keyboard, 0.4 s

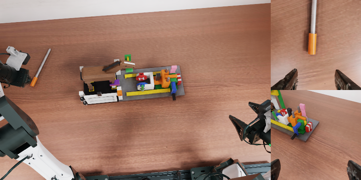R 351 692 171, -48 45 76, 85 0 53, 78. L -423 810 331, 6 97 24, 97 -1 -24, 41. Camera 910, 1 94 33, 100 -1 0

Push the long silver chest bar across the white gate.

L> a4 f5 w5 e1 j1
